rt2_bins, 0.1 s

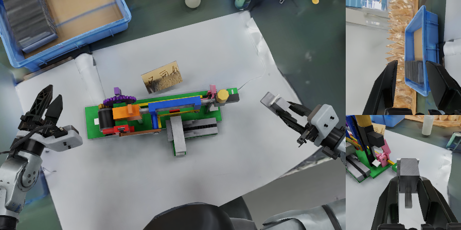R 214 -279 115, 80 50 -34, 53 -85 -1, 20. L 377 192 185, 82 -51 -26, -31 -2 -95, 36. Camera 155 4 824, 17 -5 -98, -30 -95 0

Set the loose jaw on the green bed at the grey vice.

0 127 132 128 129 127 135 255 128 128 128 128 128 128 143
